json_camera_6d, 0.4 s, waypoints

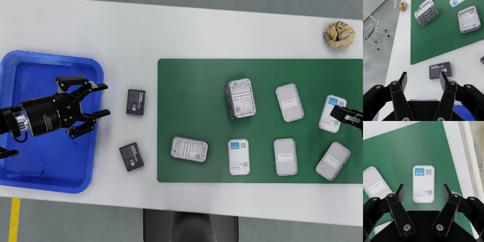R 434 -21 615, 11 -32 94, 95 30 -1, 75. L -183 -51 573, 75 -29 60, -7 86 51, 65. Camera 695, -1 -1 -100
{"right": {"position": [0.434, -0.021, 0.615], "rotation": [0.276, -0.900, -0.337, 0.955, 0.297, -0.010], "gripper": 0.075}, "left": {"position": [-0.183, -0.051, 0.573], "rotation": [0.662, 0.422, -0.619, -0.071, 0.858, 0.509], "gripper": 0.065}}

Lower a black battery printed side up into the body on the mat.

{"right": {"position": [0.434, -0.021, 0.615], "rotation": [0.275, -0.901, -0.337, 0.955, 0.295, -0.010], "gripper": 0.074}, "left": {"position": [-0.171, 0.008, 0.596], "rotation": [0.602, 0.612, -0.512, -0.486, 0.790, 0.374], "gripper": 0.064}}
